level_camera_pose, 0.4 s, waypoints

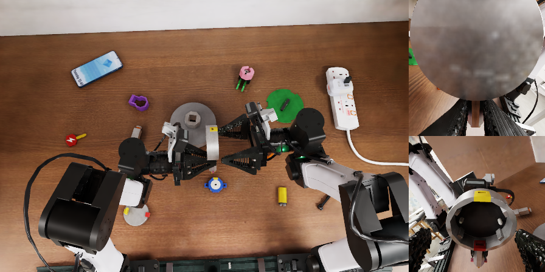R 38 701 242, -100 0 -8, -7 50 86, 94. L 8 750 221, 100 0 5, 4 -50 -86, 18. Camera 906, -1 94 35, 100 1 0
R509675311400500492493550586094 L502687305600500505504450414018

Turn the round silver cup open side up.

R506676312400500495496551586094 L502688305600500505504450414004
